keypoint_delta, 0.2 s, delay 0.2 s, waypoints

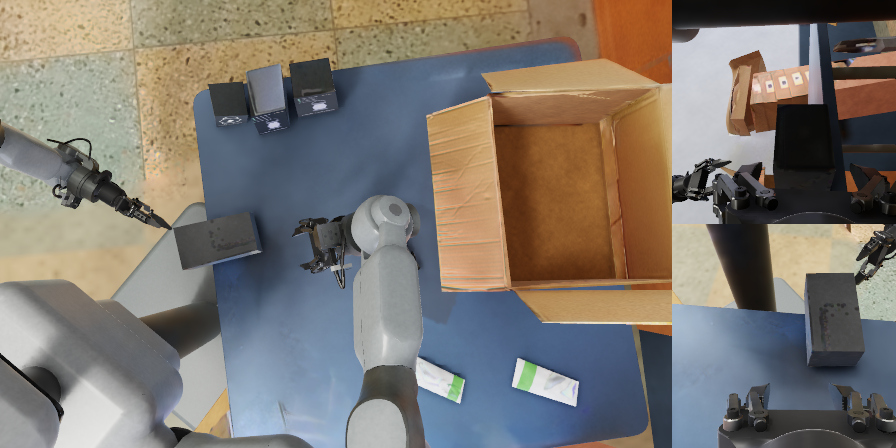R -67 1216 34, -48 87 -12, -24 0 97, 61. L -393 1404 94, 86 -1 -52, 3 100 1, 89. Camera 1438, 1 100 7, 100 -1 0

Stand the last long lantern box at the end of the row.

R500500499498500506502500498 L520500490500504500500496500
